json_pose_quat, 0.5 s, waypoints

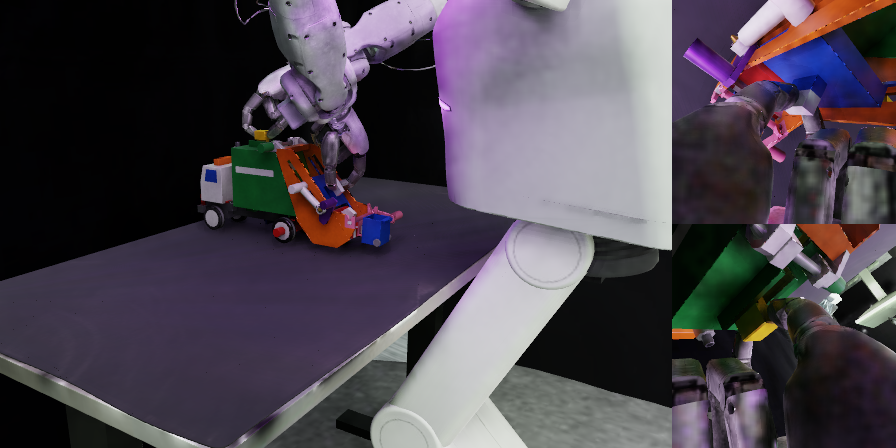R 552 12 195, -1 51 -86, -100 -3 0, 23, tips -38 -79 198, -35 -110 197, -18 -75 99, 1 -78 91, 19 -87 80. L 387 6 109, 34 2 -94, 4 -100 0, 10, tips -39 86 193, -38 103 193, -17 75 101, 3 76 93, 21 82 84. Camera -227 922 338, 54 -80 -26, -83 -56 0
{"right": {"position": [0.552, 0.012, 0.195], "rotation": [0.182, -0.691, 0.674, 0.188], "gripper": 0.023, "thumb": [-0.038, -0.079, 0.198], "index": [-0.035, -0.110, 0.197], "middle": [-0.018, -0.075, 0.099], "ring": [0.001, -0.078, 0.091], "little": [0.019, -0.087, 0.080]}, "left": {"position": [0.387, 0.006, 0.109], "rotation": [0.006, -0.984, -0.019, -0.175], "gripper": 0.010, "thumb": [-0.039, 0.086, 0.193], "index": [-0.038, 0.103, 0.193], "middle": [-0.017, 0.075, 0.101], "ring": [0.003, 0.076, 0.093], "little": [0.021, 0.082, 0.084]}}

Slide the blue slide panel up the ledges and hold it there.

{"right": {"position": [0.552, 0.012, 0.196], "rotation": [0.181, -0.691, 0.674, 0.190], "gripper": 0.000}, "left": {"position": [0.394, 0.006, 0.117], "rotation": [0.006, -0.984, -0.018, -0.175], "gripper": 0.000}}
